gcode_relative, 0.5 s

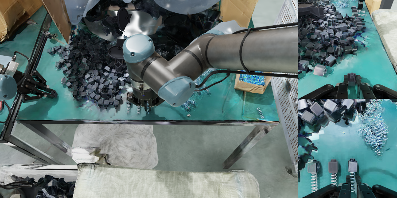R 357 62 20, 0 0 -100, -1 -100 0, 11. L 412 439 20, 0 -70 -71, -100 0 0, 16. Camera -1 -10 716, 49 9 -87, 5 -100 -7

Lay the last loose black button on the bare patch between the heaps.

T1 G91 G1 X-0.2 Y0.4 Z0.1 A0.0 B0.0 C0.0 S24.2
T2 G91 G1 X0.0 Y-0.3 Z16.3 A7.2 B0.3 C0.1 S0.2
